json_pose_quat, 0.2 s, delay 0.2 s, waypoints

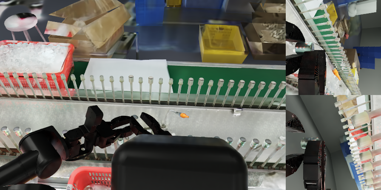R 447 78 377, 76 64 0, -61 72 34, 44. L 446 103 343, 60 -72 -35, -76 -65 1, 25. Camera -48 37 1063, 67 3 -75, 5 -100 0
{"right": {"position": [0.447, 0.078, 0.377], "rotation": [0.612, -0.125, 0.697, 0.353], "gripper": 0.044}, "left": {"position": [0.446, 0.103, 0.343], "rotation": [0.243, 0.745, -0.344, 0.518], "gripper": 0.025}}

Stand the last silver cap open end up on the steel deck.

{"right": {"position": [0.455, 0.084, 0.379], "rotation": [0.613, -0.122, 0.697, 0.351]}, "left": {"position": [0.447, 0.101, 0.350], "rotation": [0.241, 0.742, -0.341, 0.525], "gripper": 0.016}}
